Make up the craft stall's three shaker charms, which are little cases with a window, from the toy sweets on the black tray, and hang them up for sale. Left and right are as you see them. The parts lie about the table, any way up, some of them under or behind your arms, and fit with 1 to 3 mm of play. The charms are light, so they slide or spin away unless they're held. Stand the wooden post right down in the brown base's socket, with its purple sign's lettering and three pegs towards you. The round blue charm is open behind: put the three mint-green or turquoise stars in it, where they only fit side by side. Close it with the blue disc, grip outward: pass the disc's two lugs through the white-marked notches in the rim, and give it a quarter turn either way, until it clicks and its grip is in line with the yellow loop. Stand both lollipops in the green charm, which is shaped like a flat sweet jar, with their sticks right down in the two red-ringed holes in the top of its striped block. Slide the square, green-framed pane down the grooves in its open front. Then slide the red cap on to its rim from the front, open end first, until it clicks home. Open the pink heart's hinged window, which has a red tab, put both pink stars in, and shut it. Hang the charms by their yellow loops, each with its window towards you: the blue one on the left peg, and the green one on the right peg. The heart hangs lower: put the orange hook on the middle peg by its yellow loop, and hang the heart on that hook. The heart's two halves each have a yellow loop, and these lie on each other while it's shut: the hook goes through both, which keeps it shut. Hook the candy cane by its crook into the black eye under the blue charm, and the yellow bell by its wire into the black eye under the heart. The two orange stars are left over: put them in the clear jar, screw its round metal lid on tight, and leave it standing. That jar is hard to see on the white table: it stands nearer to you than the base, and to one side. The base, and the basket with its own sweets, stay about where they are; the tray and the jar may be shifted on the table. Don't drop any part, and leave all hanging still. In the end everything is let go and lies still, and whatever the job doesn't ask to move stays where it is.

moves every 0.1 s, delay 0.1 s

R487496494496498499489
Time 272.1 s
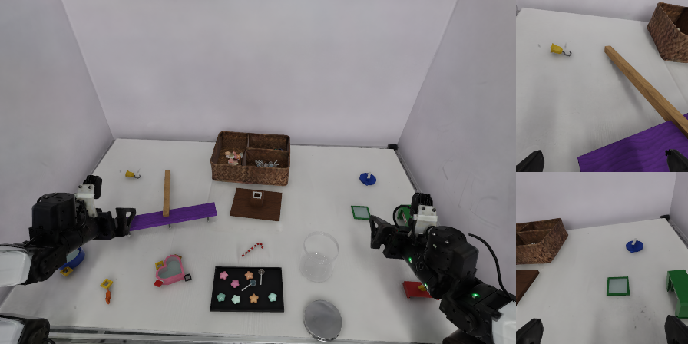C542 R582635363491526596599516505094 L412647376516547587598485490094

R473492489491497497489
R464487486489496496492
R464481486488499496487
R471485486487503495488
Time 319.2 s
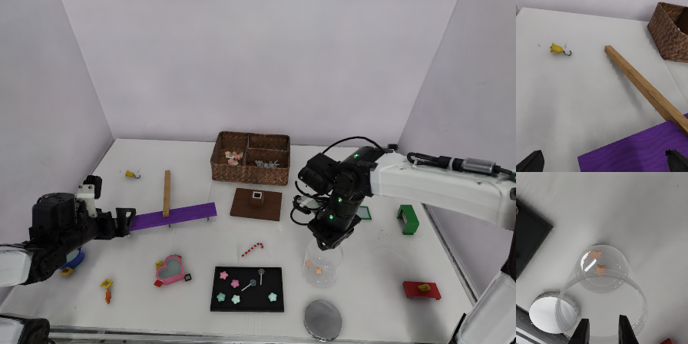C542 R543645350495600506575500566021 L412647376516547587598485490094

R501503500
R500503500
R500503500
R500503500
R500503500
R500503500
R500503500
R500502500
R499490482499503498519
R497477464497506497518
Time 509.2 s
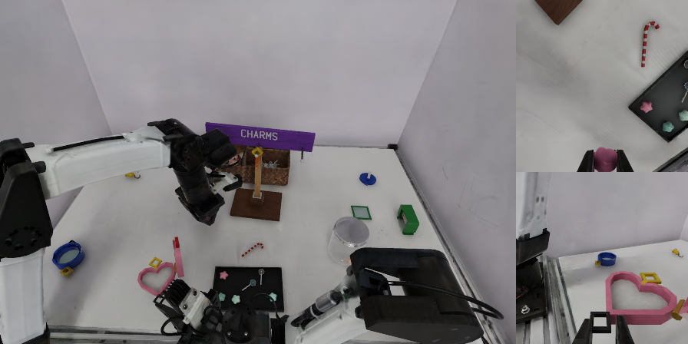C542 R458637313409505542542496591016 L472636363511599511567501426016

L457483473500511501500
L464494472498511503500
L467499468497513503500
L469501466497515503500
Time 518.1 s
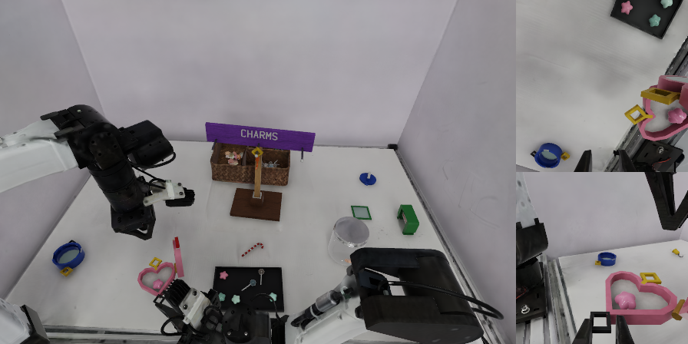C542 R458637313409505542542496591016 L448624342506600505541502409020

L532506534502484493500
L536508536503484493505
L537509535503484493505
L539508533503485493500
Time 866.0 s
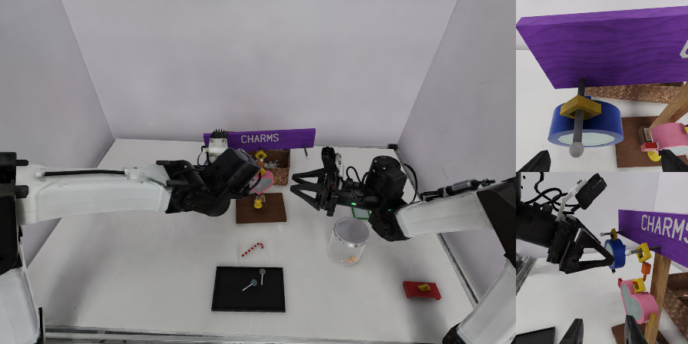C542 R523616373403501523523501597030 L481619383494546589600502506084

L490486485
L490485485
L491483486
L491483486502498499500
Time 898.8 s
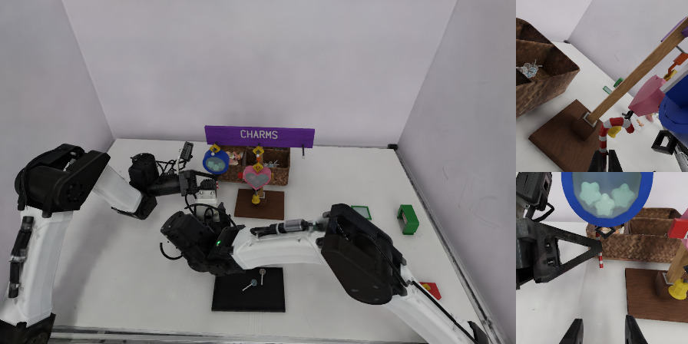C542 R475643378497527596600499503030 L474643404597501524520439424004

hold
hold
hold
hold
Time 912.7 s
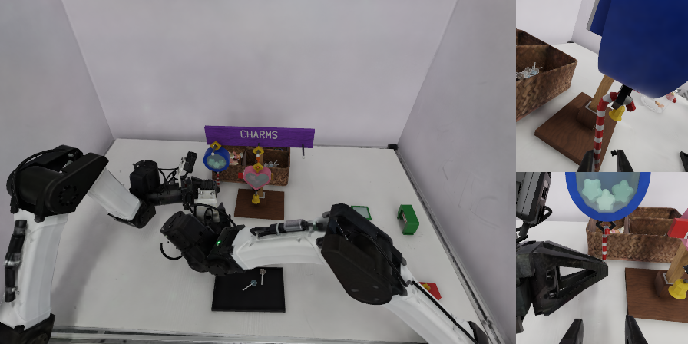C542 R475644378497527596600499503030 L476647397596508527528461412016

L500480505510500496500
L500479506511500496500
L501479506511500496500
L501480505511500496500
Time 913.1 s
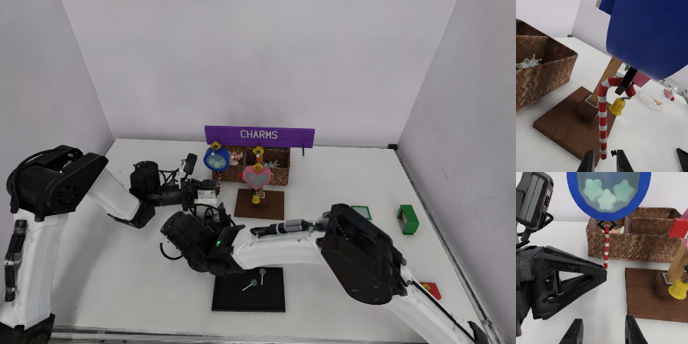C542 R475644378497527596600499503030 L476648397596509526527460413016

L501482505510500497500
L501485504508500498500
L501491503505500499500
L500495501
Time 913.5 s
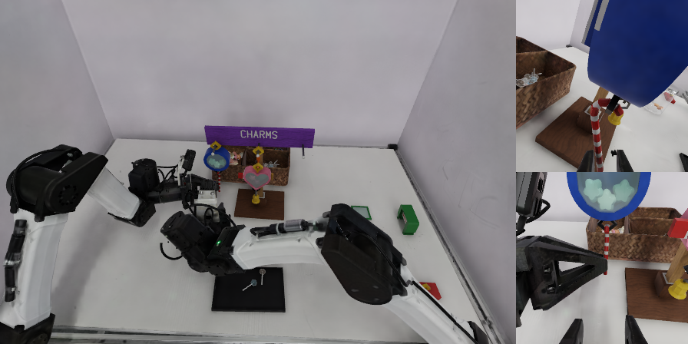C542 R475644378497527596600499503030 L476644398596504526526465410016

L500498501
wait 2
L493500498
L485500496
L480500495
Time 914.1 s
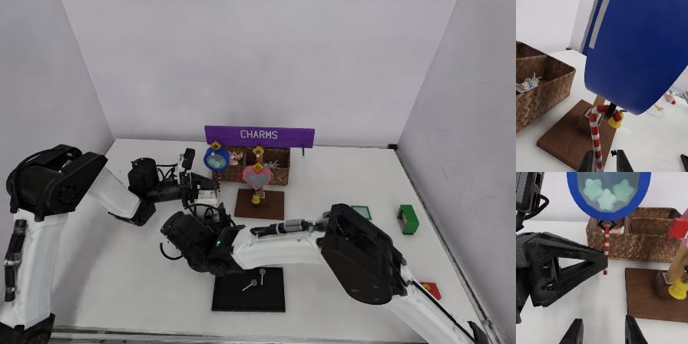C542 R475644378497527596600499503030 L475643399596504526526466410016

L480500492
L484500488
L491498487
L493494488
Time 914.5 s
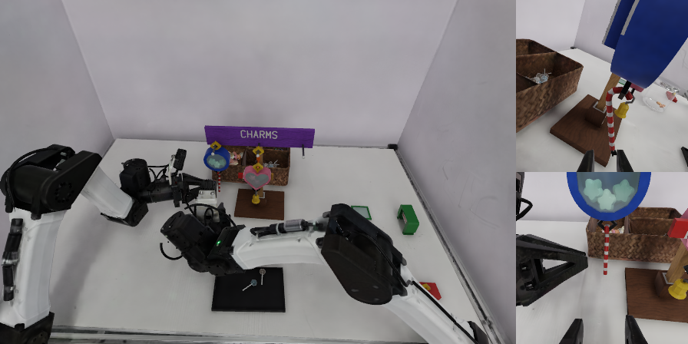C542 R475644378497527596600499503030 L469645399596504528527465410016

L492492489
L490493489
L489494490
L489495490
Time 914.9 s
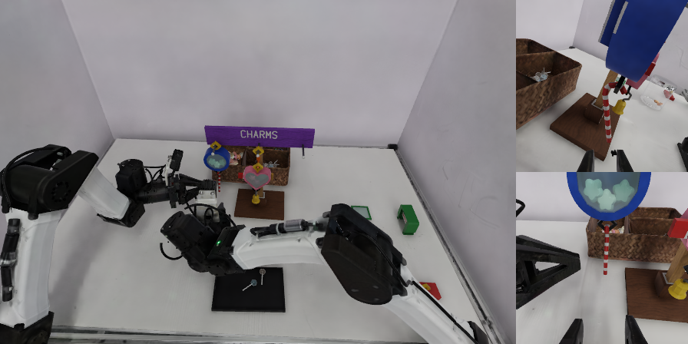C542 R475644378497527596600499503030 L467644398596504527527466410016

L493495490
L496495490
L498494491
L499495491
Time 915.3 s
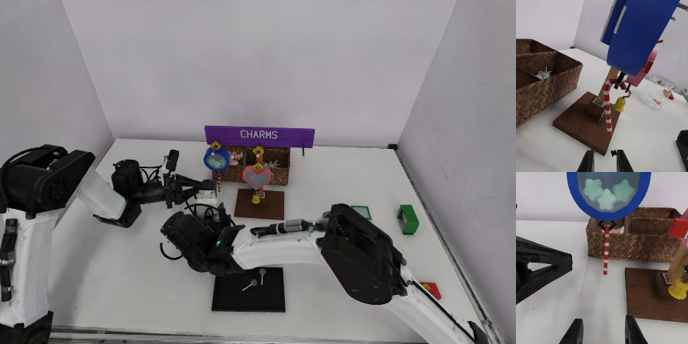C542 R475644378497527596600499503030 L465644398596504527527466410016

L499495491
L499495492
L499495493
L500497496
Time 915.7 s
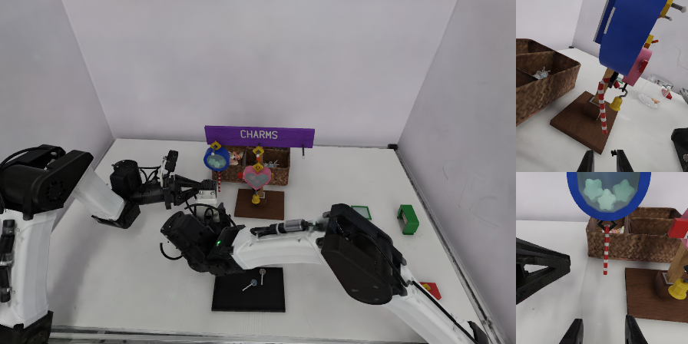C542 R475644378497527596600499503030 L465643396596504527526466410016

L500501498
L500503499
L501502500
L501502500
L501502500
L500502500
L500502500
L500502500
L500502500
L500502500
R509505489495498499500 L500502500
R519509478490496498500 L500502500
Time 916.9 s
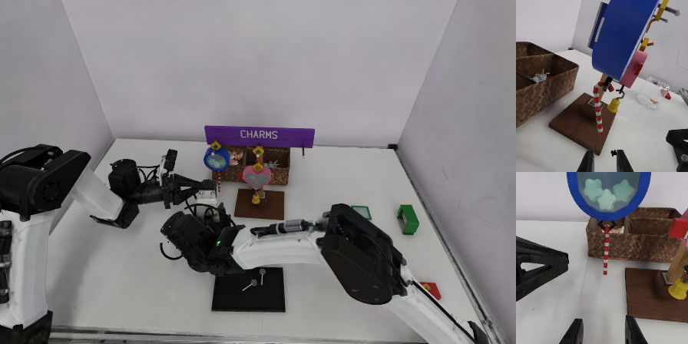C542 R475644378497527596600499503030 L465642396596504527526467409016

R525512471487494498500
R525506467485493500500
R522504463485492502500
R521508463484492502500
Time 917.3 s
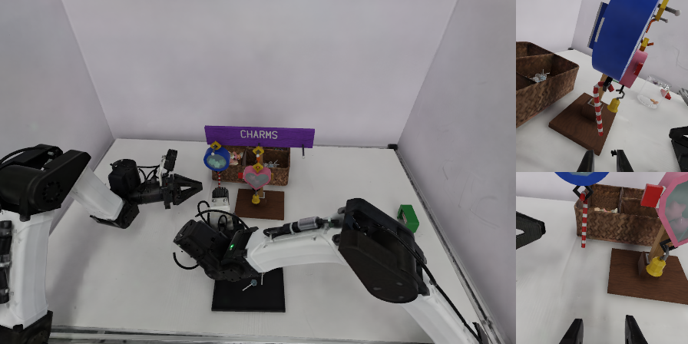C542 R485647371495539592599494508030 L465642396596504527526467409016

R523514462483492500500
R525517462482493500500
R525518464483493499500
R525517462483493499500
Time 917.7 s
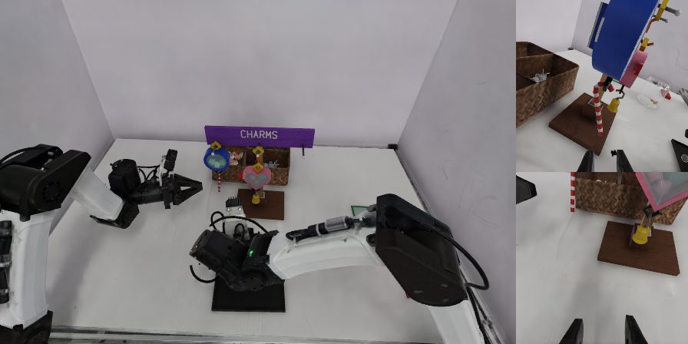C542 R494651360489553584599494516030 L465642396596504527526467409016

R524516462483493499500
R523515464483493499500
R516512473487495500500
R514511477488496500500
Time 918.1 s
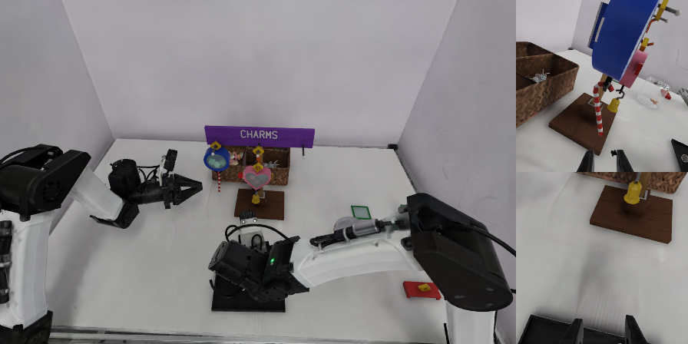C542 R501654351485564575597495523030 L465642396596504527526467409016

R512511479490496499500
R513512478490496499500
R512510480491497499500
R509507483493497500500
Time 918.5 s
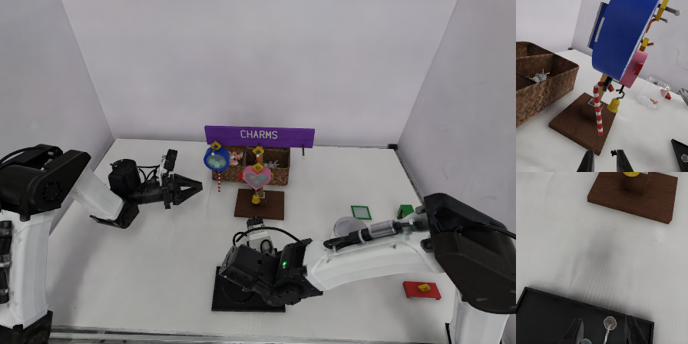C542 R505656347484569570596496526030 L465642396596504527526467409016

R508507486494498499500
R508507486494498499500
R507507487494498499500
R508507487494498499500
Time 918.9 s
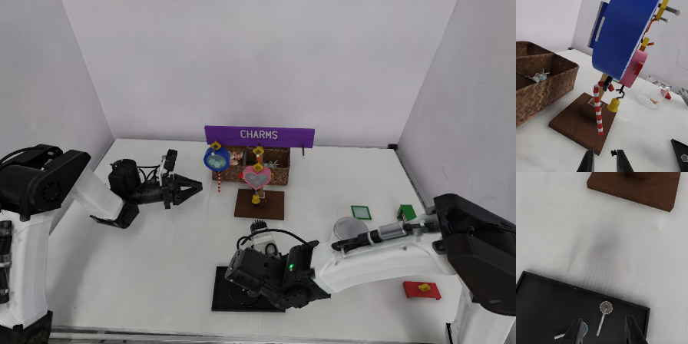C542 R507657344482572567596497528030 L465642396596504527526467410016

R507506488495499499500
R505505490496499499500
R503504492497499500500
R503504494
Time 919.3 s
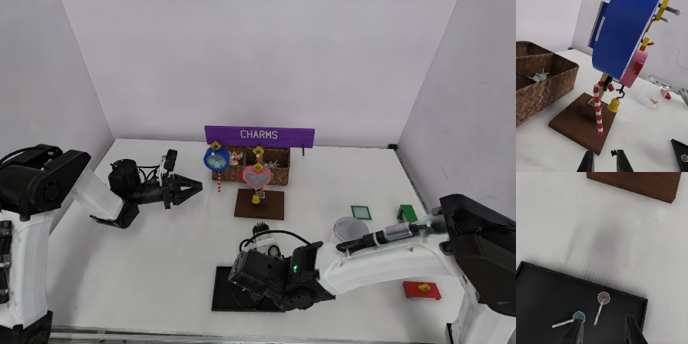C542 R508657342482574564596498530030 L465642396596504527526466410016

R503503495
R502502495
R501502496
R501502497
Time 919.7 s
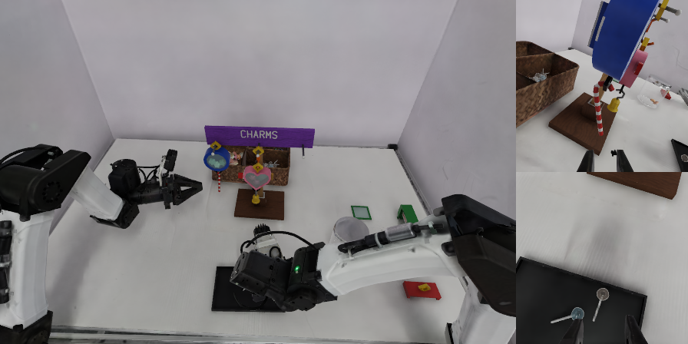C542 R509658341482575564595498530030 L465642396596504527526466410016

R501501498
R501501500
hold
hold
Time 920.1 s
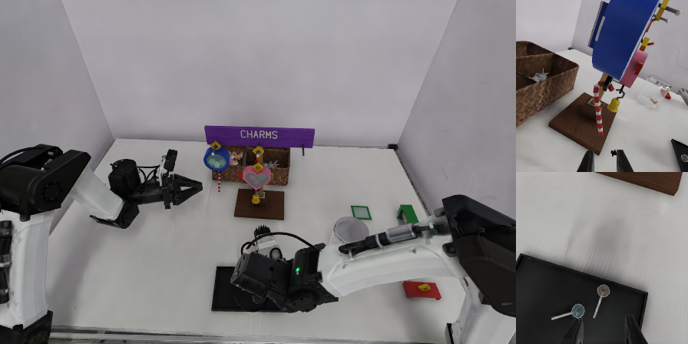C542 R509658341481575563595499530030 L465642396596504527526466410016

R500509506500501499500
R500518512
R500518512
R499524514
R499527514
R498525513
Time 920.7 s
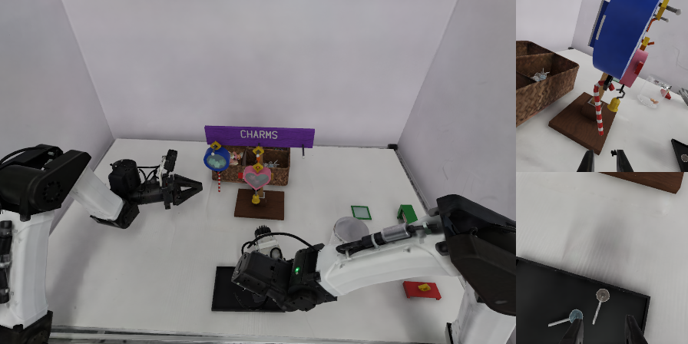C542 R509661343481575563596500529030 L465642396596504527526466410016

R497524512
R496520511
R496519510
R497517509
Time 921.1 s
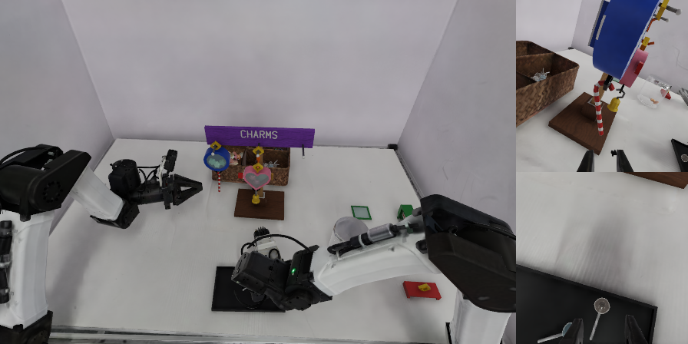C542 R508665345481576563596500529030 L465642396596504527526466410016

R498517509
R498517509
R498518510
R499518509
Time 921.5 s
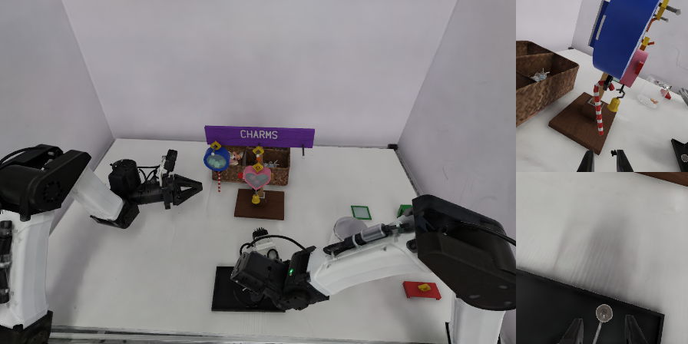C542 R507667346481575563596500529030 L465642396596504527526466410016

R499515508
R499512507
R499511506
R500511506
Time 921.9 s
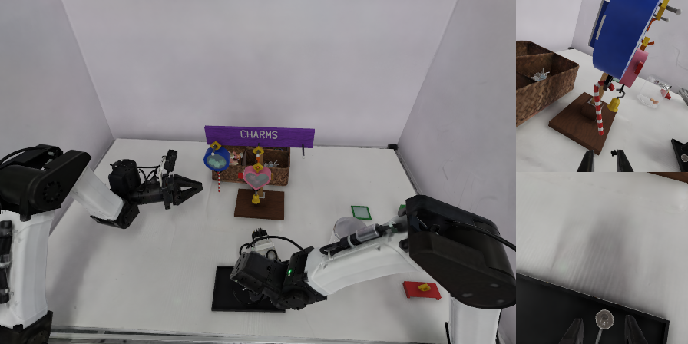C542 R507668346481575563596500529030 L465642396596504527526466410016

R500511506
R501509505
R500505503
R499502500
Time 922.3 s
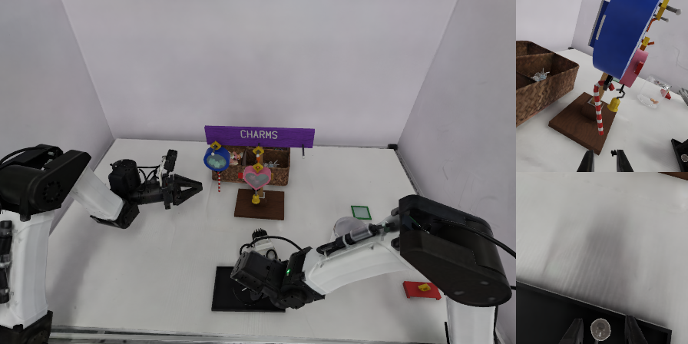C542 R507671348482575563596499529030 L465642396596504527526466410016

hold
hold
hold
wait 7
R500501499499501500480
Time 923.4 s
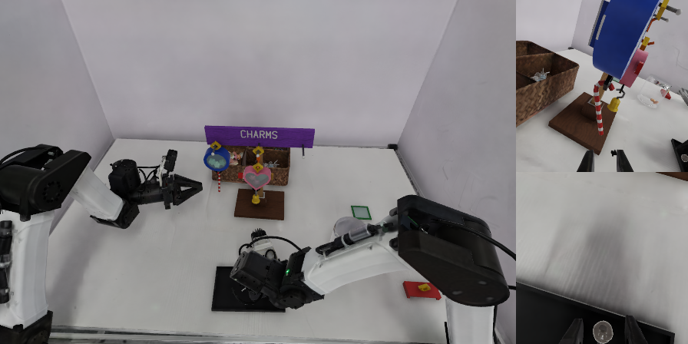C542 R507671348482575563596499530030 L465642396596504527526466410016

R501501499499501500480
R502501499499501499487
R503501499
R503501499
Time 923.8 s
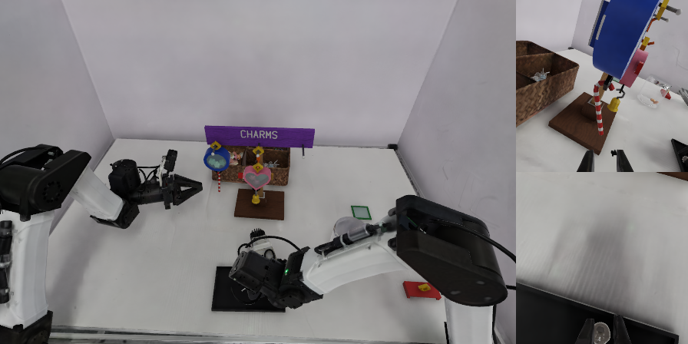C542 R506671348481575563595499530013 L465642396596504527526466410016

R503501499
R503491499
R503481499
R502471499
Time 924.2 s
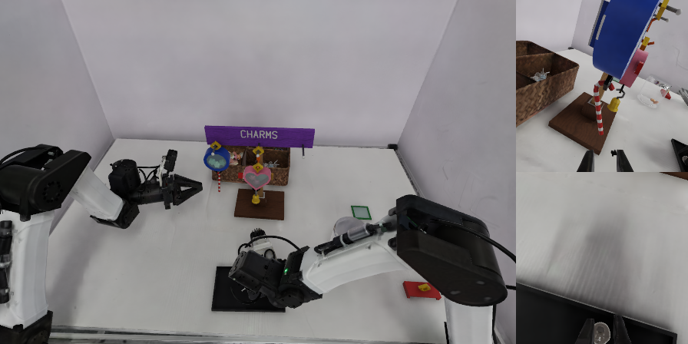C542 R507671348483576562596497529013 L465642396596504527526466410016

R501462500
R497463501502500504500
R491465504503500507500
R489471504504500508500
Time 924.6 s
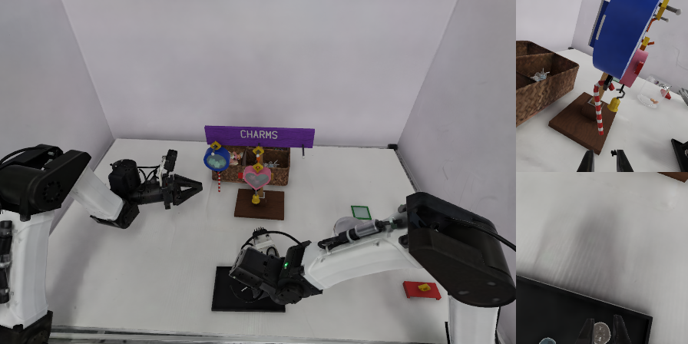C542 R510667347488579560595492529013 L465642396596504527526466410016

R488475505504500508500
R487475505504500509500
R487475506504500509500
R487476506504500509500
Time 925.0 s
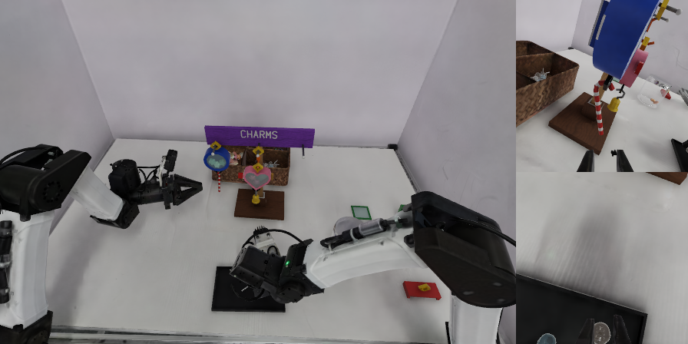C542 R510666347488579561595493529013 L465642396596504527526466410016

R488481505503500507500
R492490504502500505500
R497498502
R500503501
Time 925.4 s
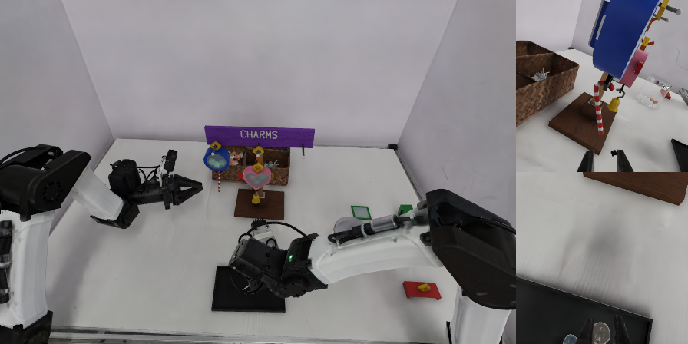C542 R507660348482576562596499529013 L465642396596504527526466410016

R502503500
R502504499
R503504499
R503504499
R503504499
R503504499
R503504499
R503504500
R493504492500507498500
R482503485501513498500
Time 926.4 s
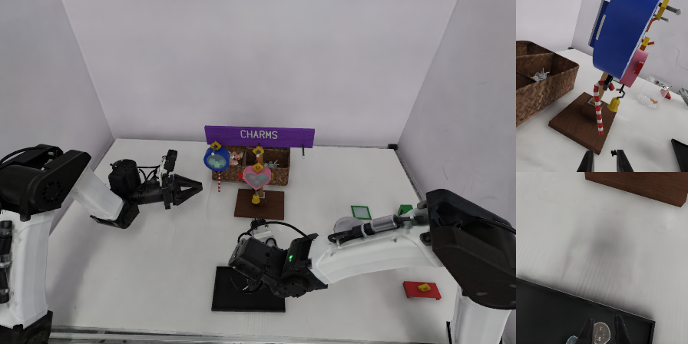C542 R506660348482576563596500528013 L465642396596504527526466410016

R474503482501520498500
R472503479502523498500
R481503481502527497500
R489503484502529495500
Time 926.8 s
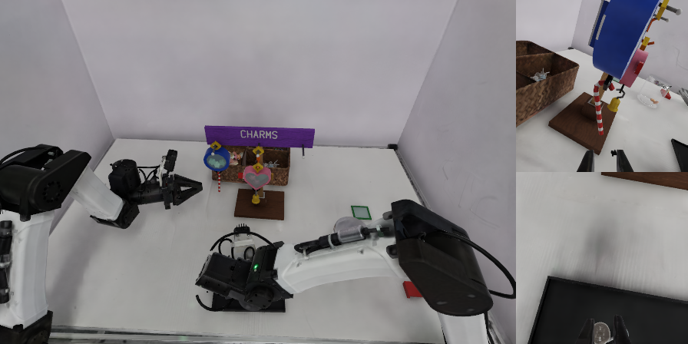C542 R494660342488575565599502516013 L465642396596504527526466410016

R494505485502528494500
R499507485502525493500
R509507489502519492500
R516510494502513492500
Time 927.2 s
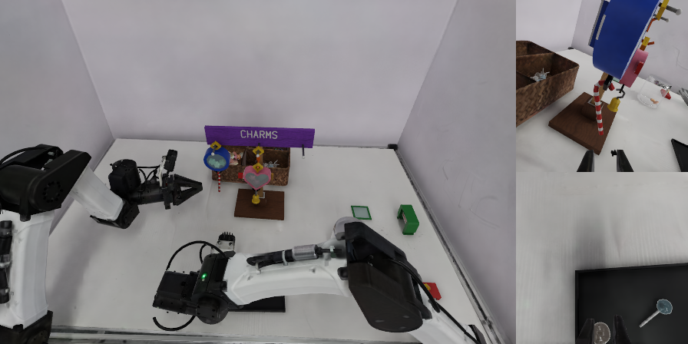C542 R485662337504576565599503490013 L465642396596504527526466410016

R519512498502508492500
R514512500502505494500
R509513501503503495500
R508513501502502495500
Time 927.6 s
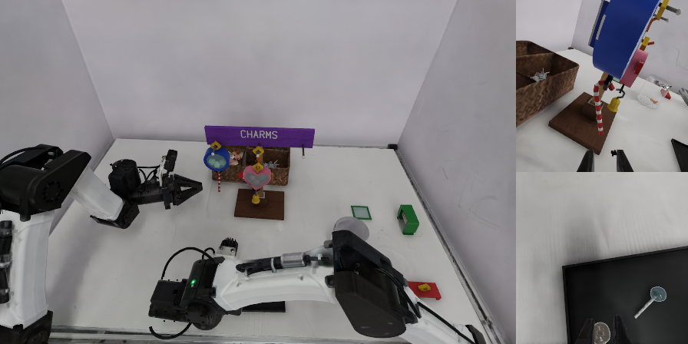C542 R487664336509576565599502485013 L465642396596504527526466410016

R508513501502501495500
R508514501502501495500
R508516500502501495500
R509516500502501494500
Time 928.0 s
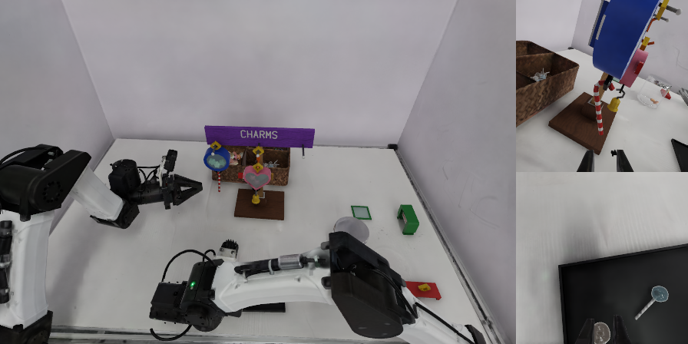C542 R487666336509576565599501484013 L465642396596504527526466410016

R509515500502501494500
R509512501502501495500
R508509501502501495500
R508508501502501495500
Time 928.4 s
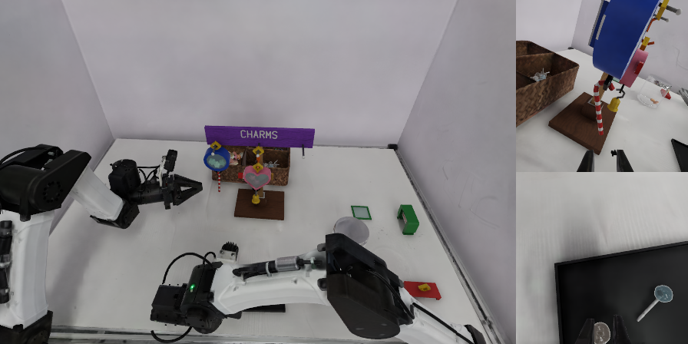C542 R487668336510576565599501484013 L465642396596504527526466410016

R508507501502501495500
R508507501502501495500
R507506500502500495500
R506503500502500497500
